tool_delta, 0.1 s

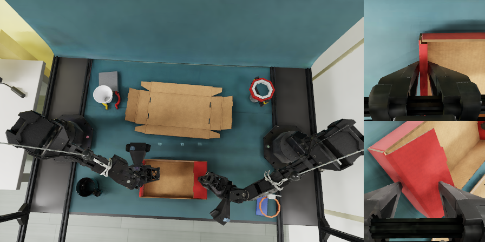R 96 961 -12, -61 77 17, -66 -62 43, 49. L -157 996 38, 0 98 21, 100 1 -3, 8. Camera 1026, 0 97 24, 100 0 0

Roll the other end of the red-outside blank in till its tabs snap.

R489496511508503486496 L500500500500500500492
